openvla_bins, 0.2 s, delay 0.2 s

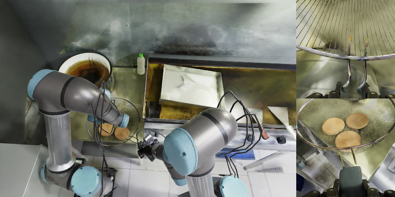R -33 284 1063, -46 12 88, 73 -51 45, 37. L -374 -5 1256, -45 4 89, -70 61 -37, 35. Camera 1213, 0 -52 -86

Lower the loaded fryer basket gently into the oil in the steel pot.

127 110 97 128 128 128 1 128 110 97 128 128 128 0
